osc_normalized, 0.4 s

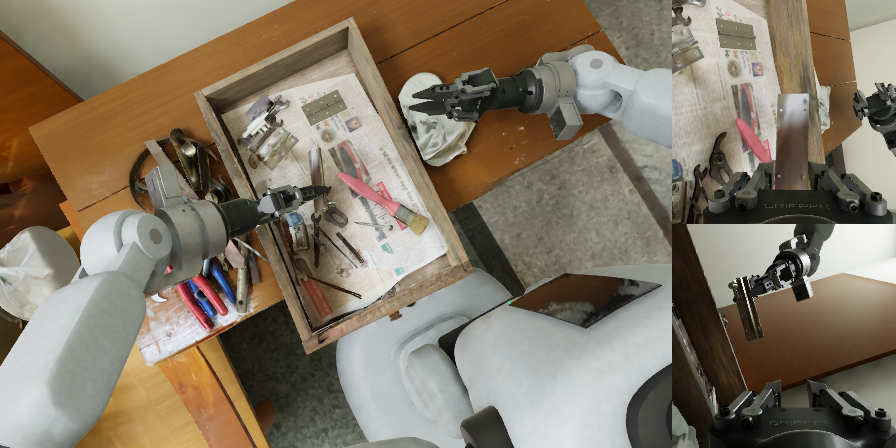R 401 -62 163, 32 94 13, 23 -21 95, 24. L 353 141 143, 0 -82 -57, -18 -56 80, 32. Camera 179 198 906, 15 -8 -99, -47 -88 0

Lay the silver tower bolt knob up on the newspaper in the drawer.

[0.084, 0.293, 0.013, -0.134, -0.360, 0.268, 0.53, 0.100, -0.082, 0.075, -0.436, 0.065, -0.041, 0.71]
